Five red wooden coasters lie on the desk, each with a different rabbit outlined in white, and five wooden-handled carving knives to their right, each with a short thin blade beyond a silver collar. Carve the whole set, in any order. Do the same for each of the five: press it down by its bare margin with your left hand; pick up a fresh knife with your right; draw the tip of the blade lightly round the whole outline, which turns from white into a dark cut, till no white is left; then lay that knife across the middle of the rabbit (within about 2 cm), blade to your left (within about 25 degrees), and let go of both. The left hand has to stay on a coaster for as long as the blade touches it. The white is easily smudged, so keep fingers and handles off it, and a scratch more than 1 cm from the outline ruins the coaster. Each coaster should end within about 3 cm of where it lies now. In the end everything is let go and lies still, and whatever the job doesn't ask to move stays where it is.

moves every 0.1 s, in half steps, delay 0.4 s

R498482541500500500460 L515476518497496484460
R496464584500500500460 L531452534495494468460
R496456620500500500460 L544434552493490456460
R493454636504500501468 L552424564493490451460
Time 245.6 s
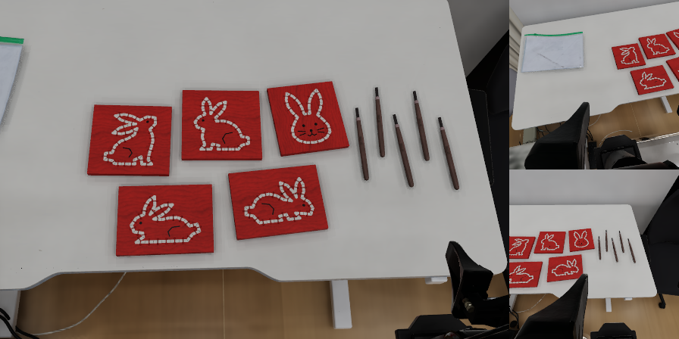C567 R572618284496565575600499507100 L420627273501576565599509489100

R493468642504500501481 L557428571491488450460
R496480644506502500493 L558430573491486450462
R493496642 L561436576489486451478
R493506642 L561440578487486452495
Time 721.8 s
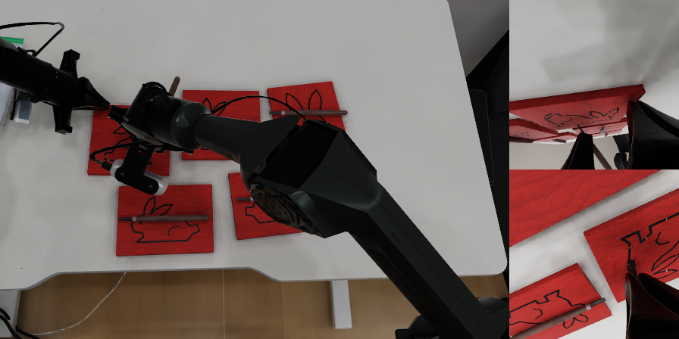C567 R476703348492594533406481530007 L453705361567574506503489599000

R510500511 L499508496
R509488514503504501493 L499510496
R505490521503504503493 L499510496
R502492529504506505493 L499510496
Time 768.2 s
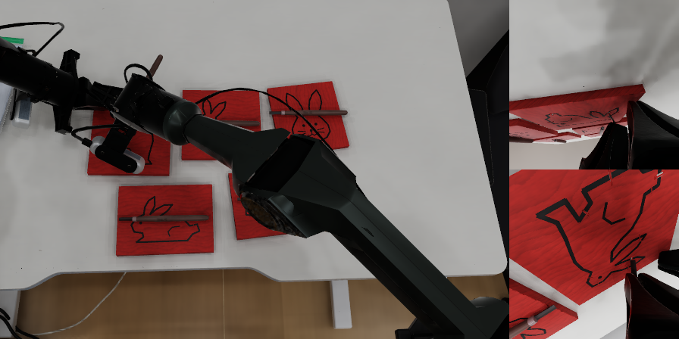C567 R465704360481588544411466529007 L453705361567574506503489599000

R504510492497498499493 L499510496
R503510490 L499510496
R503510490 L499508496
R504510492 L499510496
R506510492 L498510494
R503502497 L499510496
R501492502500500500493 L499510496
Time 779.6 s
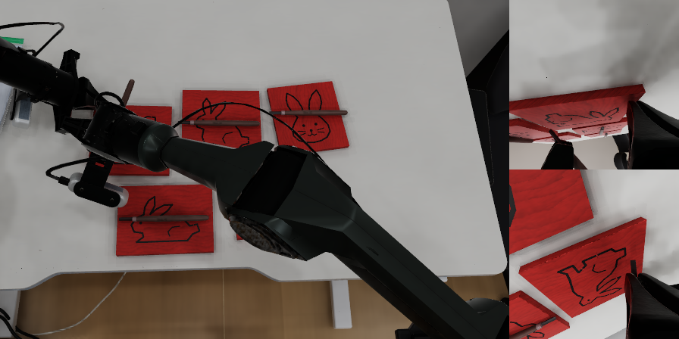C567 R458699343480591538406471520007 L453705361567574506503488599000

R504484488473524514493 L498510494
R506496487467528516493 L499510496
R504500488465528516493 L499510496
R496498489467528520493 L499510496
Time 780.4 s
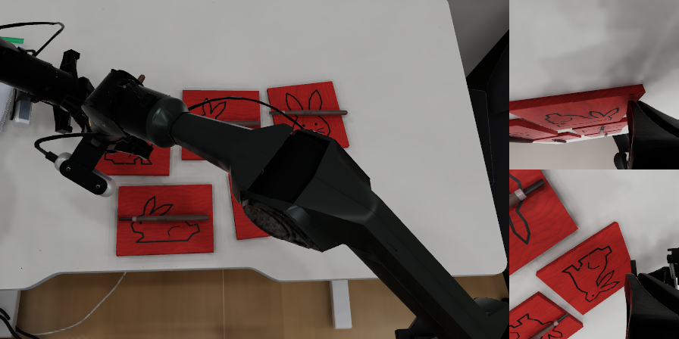C567 R458690340476594524415468541007 L453705361567574506503488599000

R482498496467530522493 L499510496
R482502498466530523493 L499510496
R483506500466532523493 L499510496
R484508502466532523493 L499508496
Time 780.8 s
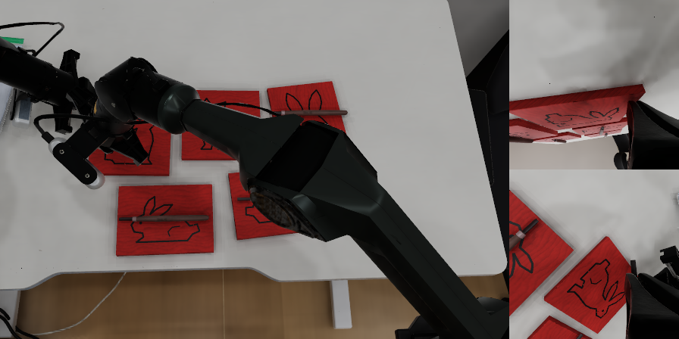C567 R456689338468594512426467559007 L453705361567574506503488599000

R482506504466532523493 L499510496
R482502509467532522493 L499510496
R480500516470534523493 L498510494
R481498519470534523493 L499510496
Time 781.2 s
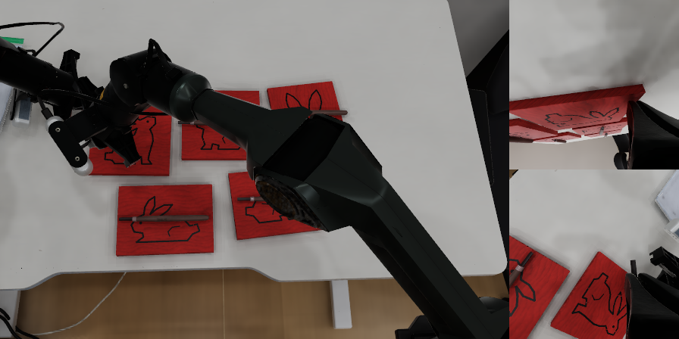C567 R453688338457590502442471576007 L453705361567574506503488599000

R481500524470534523493 L499510496
R484502527470534523493 L499510496
R485514531469536521493 L499510496
R489524536469536521493 L499510496
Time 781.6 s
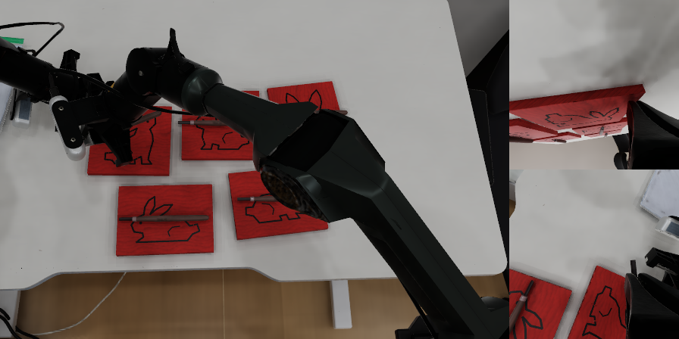C567 R451687338447585495459480589007 L453705361567574506503488599000

R502542535477530514493 L498510494
R513552536486522507493 L499510496
R511542526494514502493 L499510496
R509534520497508499493 L498510494
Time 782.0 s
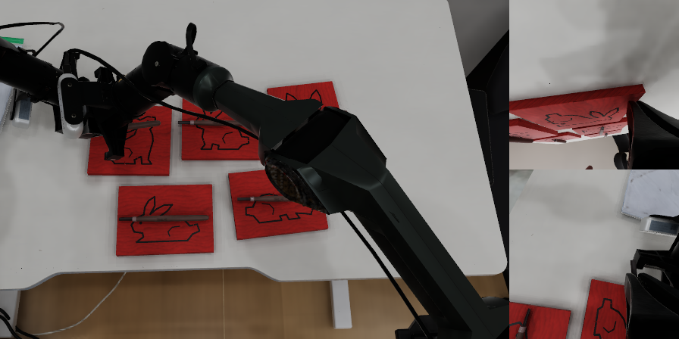C567 R448688342436577492478491597007 L453705361567574506503488599000

R508532516499506498493 L499510496
R507524514 L499508496
R506522511 L498510494
R505526509 L498510494
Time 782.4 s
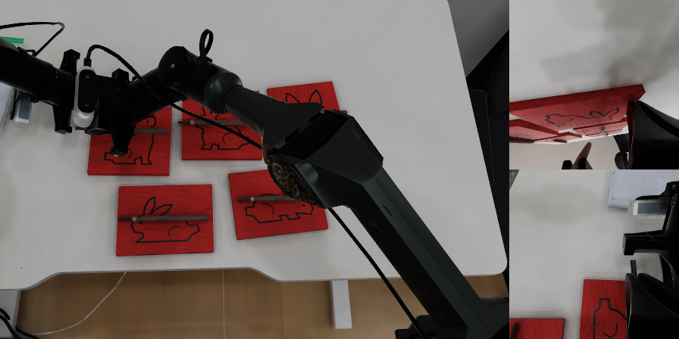C567 R450694347433574494489499599007 L453706361567574506504488599000

R503530508 L499510496
R502530506 L499510496
R501526504 L499508496
R499522504 L499508496
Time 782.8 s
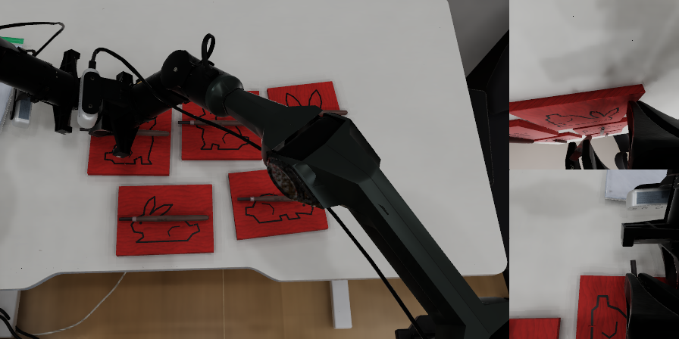C567 R450697347433574494491499600007 L453706361567574506504488599000

R498520507 L499510496
R500520506 L499510496
R501522504 L499510496
R503526501 L499510496
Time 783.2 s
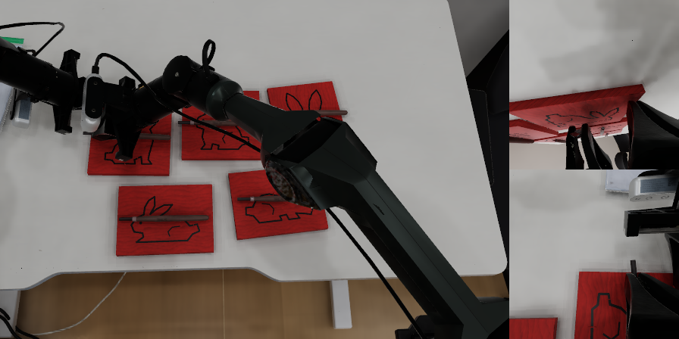C567 R451701347433574494491500600007 L453706361567574506504488599000

R503526501 L499510496
R504524501 L499510496
R504522501 L499508496
R506520500 L499510496
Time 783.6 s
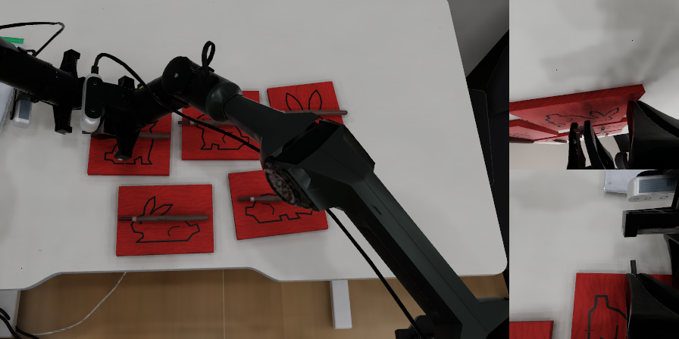C567 R450701348432574495491499600007 L453706361567574506504488599000

R506520498 L499510496
R506520498 L499510496
R506520500 L499510496
R506518498 L499510496
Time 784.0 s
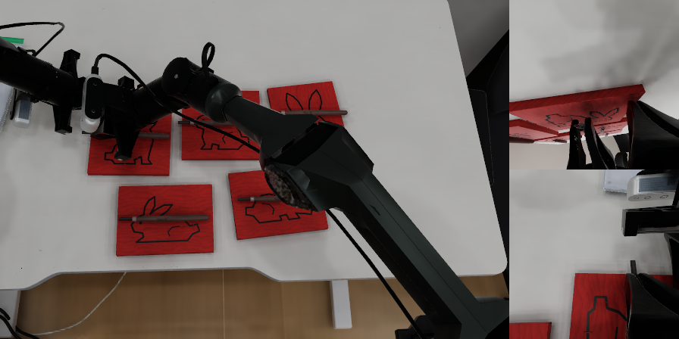C567 R450702348432573495491499600007 L453706361567574506504488599000

R506516498 L499510496
R506512498 L499510496
R504508499 L499510496
R502504499 L498510494
L499510496
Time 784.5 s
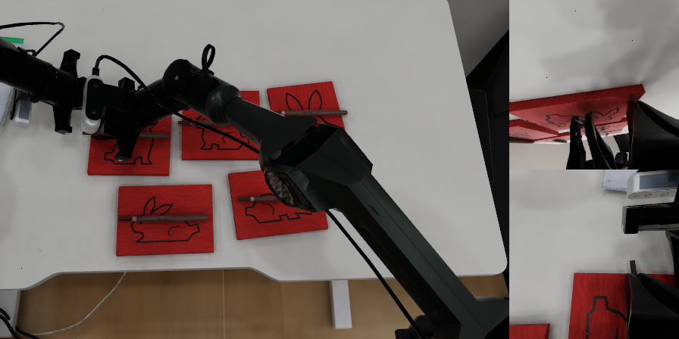C567 R450703348432573495492498600007 L453706361567574506504488599000

L499510496
L499510496
R501498502500502500517 L498510494
R501498502500502500517 L499510496
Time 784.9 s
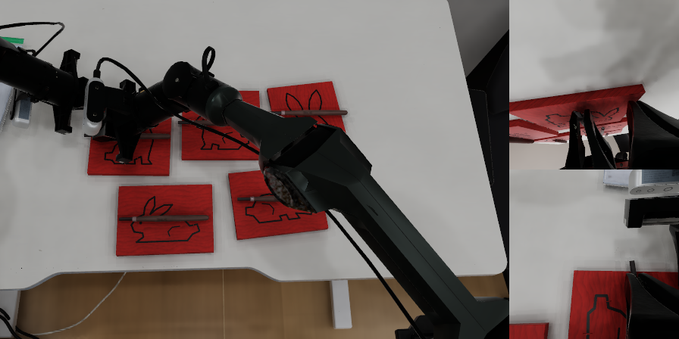C567 R450704348432574495492498600007 L453706361567574506504488599000

R501496502500500500513 L499510496
R494488502 L498510494
R494488502 L499508496
R494488502 L499510496
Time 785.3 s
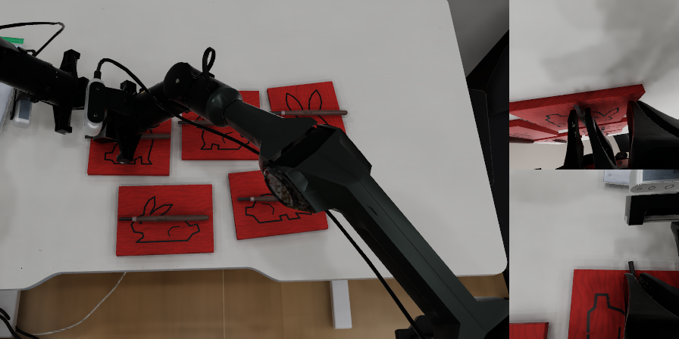C567 R451705348433574495492499600016 L453706361567574506504488599000

R494488502 L499510496
R494486502 L499510496
R494484500 L499508496
R496458499501500502512 L498500494
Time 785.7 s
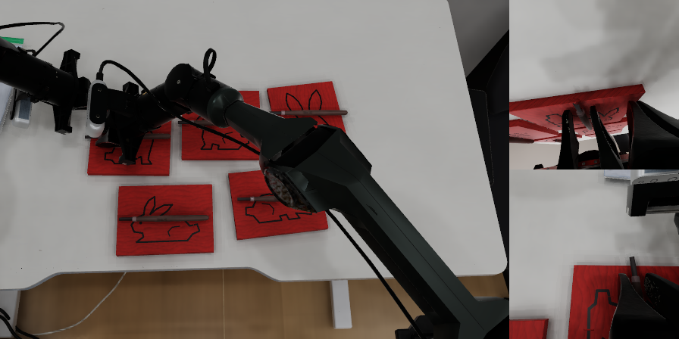C567 R451706348433574495492499600023 L453706361567574506504488599000

R496432501501500502512 L499490496
R514416497501500502540 L498478494
R531414491501500502540 L498466494
R548420487501500502540 L498456494
R538444493503500503533 L501456497
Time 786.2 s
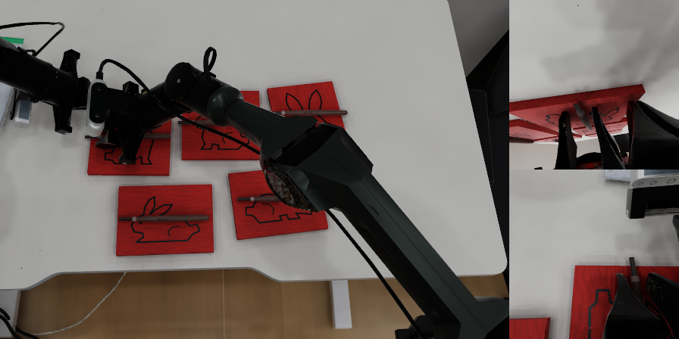C567 R452704348434575495492500600031 L453706361567574506504488599000

R552432490503500503520 L483424495500504500540
R566414483503500503507 L466394489501504497540
R552428486 L465392485501504497540
R525452498 L467408486499502496540
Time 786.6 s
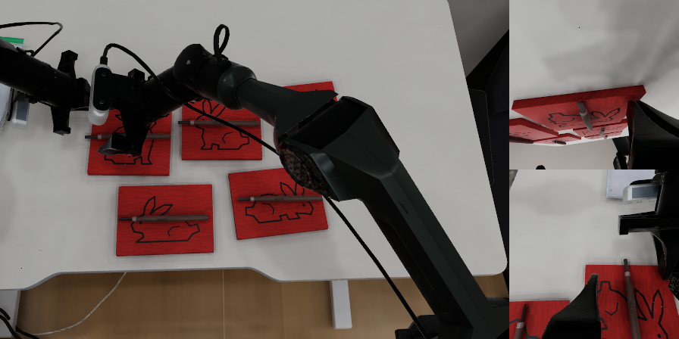C567 R457691346434575494492500600086 L452705361565575507502489599000

R504480499 L480430486499504496540
R500496494 L490442484496504495540
R499496492 L497448484496504495524
R498496494 L497450486497504497510
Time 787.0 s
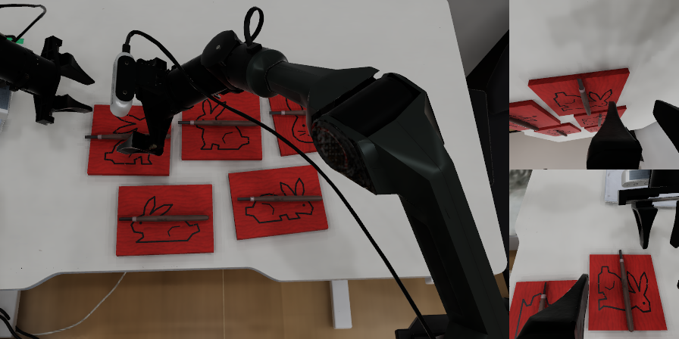C567 R465681345433574496493499600099 L447694360564576508502488599051

R498494494 L495454487
R497494497 L495454487
R497496497 L495454487
R497498497 L498456488499504496500
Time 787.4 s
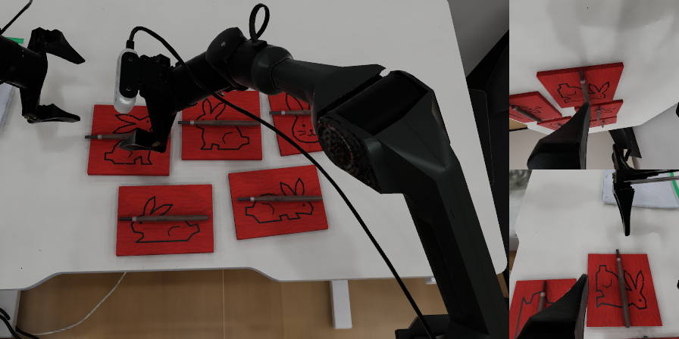C567 R466680346433574496493499600099 L445689360565576508502488599098

L500462489499504496500
L502466489
L502470489499504496500
L502470489499504496500
